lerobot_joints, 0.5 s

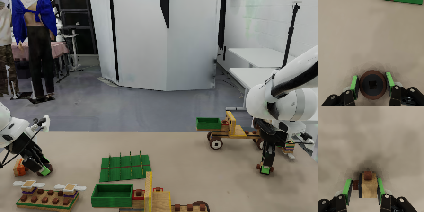R joints 6 16 -6 -118 5 134 110, 584 -403 21, 0 0 -100, -93 36 0, 43. L joints 11 12 -8 -128 -45 143 106, 585 362 17, 20 -45 -87, -92 -39 -1, 51. Camera -138 -20 528, 93 -1 -36, -1 -100 0
{"right_j1.pos": 6.1, "right_j2.pos": 16.4, "right_j3.pos": -6.2, "right_j4.pos": -118.4, "right_j5.pos": 5.2, "right_j6.pos": 133.9, "right_j7.pos": 109.8, "right_grip.pos": 53, "left_j1.pos": 10.5, "left_j2.pos": 11.7, "left_j3.pos": -8.1, "left_j4.pos": -128.0, "left_j5.pos": -44.7, "left_j6.pos": 143.2, "left_j7.pos": 105.9, "left_grip.pos": 63}

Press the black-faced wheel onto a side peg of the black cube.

{"right_j1.pos": 7.1, "right_j2.pos": 11.3, "right_j3.pos": -2.9, "right_j4.pos": -120.0, "right_j5.pos": 9.4, "right_j6.pos": 130.4, "right_j7.pos": 108.4, "right_grip.pos": 4, "left_j1.pos": 6.5, "left_j2.pos": 5.7, "left_j3.pos": -7.8, "left_j4.pos": -129.8, "left_j5.pos": -41.4, "left_j6.pos": 140.3, "left_j7.pos": 77.7, "left_grip.pos": 13}
